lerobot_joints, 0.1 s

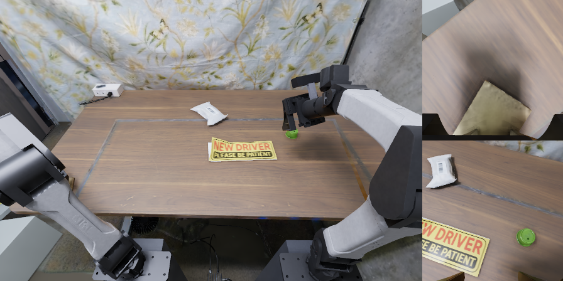R joints -5 87 71 -32 -18 -18, 392 -247 155, 66 25 -71, 34 -94 0, 73. L joints 56 109 74 -36 3 4, 217 558 21, 23 23 -95, 78 -63 3, 44. Camera -124 24 623, 69 2 -72, 2 -100 -2
{"right_j1.pos": -5.4, "right_j2.pos": 87.5, "right_j3.pos": 71.5, "right_j4.pos": -32.0, "right_j5.pos": -17.8, "right_j6.pos": -18.5, "right_grip.pos": 99, "left_j1.pos": 56.0, "left_j2.pos": 109.0, "left_j3.pos": 73.9, "left_j4.pos": -36.2, "left_j5.pos": 3.1, "left_j6.pos": 4.0, "left_grip.pos": 60}

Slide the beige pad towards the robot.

{"right_j1.pos": -5.4, "right_j2.pos": 87.5, "right_j3.pos": 71.5, "right_j4.pos": -32.0, "right_j5.pos": -17.8, "right_j6.pos": -18.5, "right_grip.pos": 100, "left_j1.pos": 60.9, "left_j2.pos": 105.8, "left_j3.pos": 67.7, "left_j4.pos": -36.4, "left_j5.pos": 3.3, "left_j6.pos": 10.3, "left_grip.pos": 61}
